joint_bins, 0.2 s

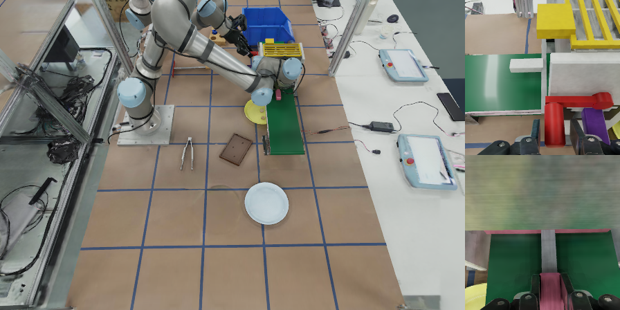R joints 80 -58 92 -120 -60 -101, 665 -216 92, 1 51 -86, 100 -2 0, 25. L joints -128 -112 -108 -14 114 -27, 523 -69 195, 67 -1 -74, -2 -100 0, 34. Camera 427 -1124 998, 0 50 -87, 100 -1 -1

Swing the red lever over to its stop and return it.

128 128 128 128 128 128 0 124 139 125 118 130 124 100
